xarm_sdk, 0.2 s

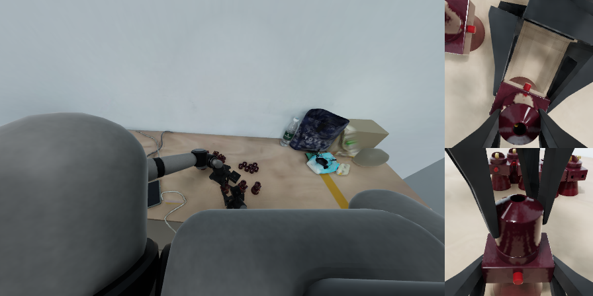R 391 36 35, 84 52 -18, 52 -85 -1, 47. L 403 45 77, -20 -28 -94, -81 59 0, 28. Base. Camera 62 60 702, 69 0 -72, 0 -100 0
right.set_servo_cartesian([391.3, 35.7, 35.0, -178.2, -79.6, 29.8])
right.set_gripper_position(443)
left.set_servo_cartesian([402.9, 44.6, 77.4, -179.9, -20.3, -126.3])
left.set_gripper_position(263)
base.move(0.0, 0.0, 0.0)

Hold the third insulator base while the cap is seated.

right.set_servo_cartesian([391.3, 35.8, 35.0, -177.7, -79.7, 29.3])
right.set_gripper_position(379)
left.set_servo_cartesian([403.4, 40.0, 79.1, -179.6, -20.6, -135.9])
left.set_gripper_position(207)
